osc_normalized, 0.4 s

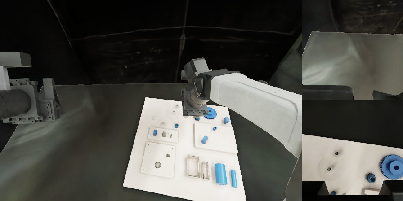R 380 -197 63, 40 -5 -91, -9 -100 2, 30. L 334 249 215, 73 1 -69, -1 -100 -2, 74. Camera 86 -31 546, 63 -3 -78, -7 -100 -2

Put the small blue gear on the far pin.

[0.037, -0.138, -0.019, 0.008, 0.002, 0.036, 0.20, 0.000, 0.000, 0.000, 0.000, 0.000, 0.000, -1.00]
